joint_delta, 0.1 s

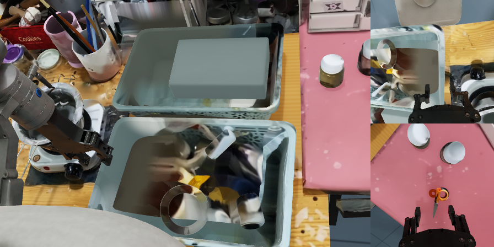R joints 92 67 -99 -87 29 56 64, 453 -350 100, 9 12 -99, 78 -62 -1, 54. L joints -114 56 123 -125 6 -28 -58, 286 156 101, 0 -21 -98, 1 98 -21, 40. Camera 8 -195 688, 49 28 -82, 17 -96 -23

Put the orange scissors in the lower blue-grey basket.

R471522499492520522452499 L500500500500500500500499
